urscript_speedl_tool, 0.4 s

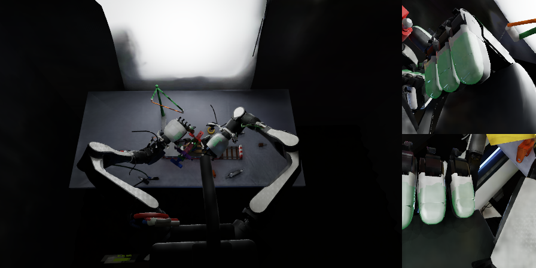R 57 1098 480, -13 99 -7, 56 13 82, 54, tips 28 107 70, 34 30 79, 15 70 -3, 30 67 -19, 44 66 -31. L -24 1071 542, 65 72 23, 45 -61 66, 25, tips 8 -100 86, 7 -49 88, 16 -80 19, 36 -79 13, 54 -79 7. Camera 1203, 2 89 46, 100 -2 0

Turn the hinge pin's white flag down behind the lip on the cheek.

speedl(in_tool([0.000, 0.000, 0.000, 0.00, 0.00, 0.00]), a=5) # right
rq_move(99) # right
set_thumb([0.000, 0.000, 0.000]) # right
set_index([0.000, 0.000, 0.000]) # right
set_middle([0.000, 0.000, 0.000]) # right
set_ring([0.000, 0.000, 0.000]) # right
set_little([0.000, 0.000, 0.000]) # right
speedl(in_tool([0.039, -0.003, -0.056, 0.00, 0.00, 0.00]), a=5) # left
rq_move(172) # left
set_thumb([0.000, -0.003, 0.001]) # left
set_index([0.000, 0.000, 0.000]) # left
set_middle([0.000, 0.000, 0.000]) # left
set_ring([0.000, 0.000, 0.000]) # left
set_little([0.000, 0.000, 0.000]) # left
